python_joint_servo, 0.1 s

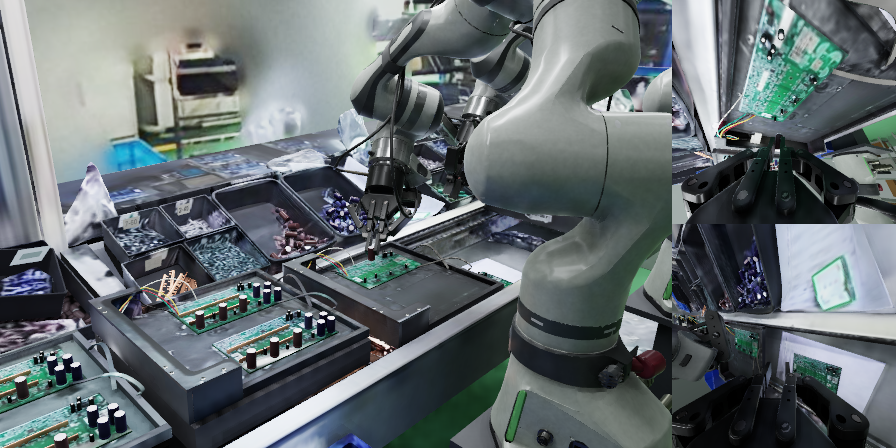R joints -67 33 56 -129 12 136 -26, 507 -229 98, -4 58 -81, 4 -81 -59, 26. L joints -53 43 25 -98 6 99 31, 461 81 66, -36 61 -71, -88 -48 3, 13. Camera -248 848 521, 68 -64 -36, -69 -73 0
right.servo_j([-1.170, 0.570, 0.976, -2.245, 0.204, 2.371, -0.458])
right.gripper.move(0.026)
left.servo_j([-0.922, 0.755, 0.439, -1.709, 0.107, 1.722, 0.538])
left.gripper.move(0.013)

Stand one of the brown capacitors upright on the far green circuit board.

right.servo_j([-1.183, 0.643, 0.978, -2.132, 0.221, 2.248, -0.491])
left.servo_j([-0.930, 0.811, 0.439, -1.664, 0.106, 1.681, 0.505])
left.gripper.move(0.000)
